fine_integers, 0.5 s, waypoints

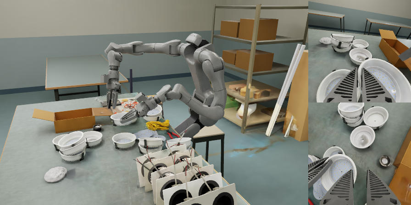R 573 -55 182, 19 33 -93, 48 -85 -20, 40. L 538 95 137, 85 -16 -51, -9 -98 15, 12. Camera 894 1617 823, -33 -88 -34, -94 35 0
57270,-5483,18177,-27573,-6690,-3792,3978,53812,9550,13707,25838,-146,14589,1182

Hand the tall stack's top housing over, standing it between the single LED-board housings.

57240,-5272,18057,-27532,-6807,-3637,3934,54474,8365,13640,25389,778,14580,0
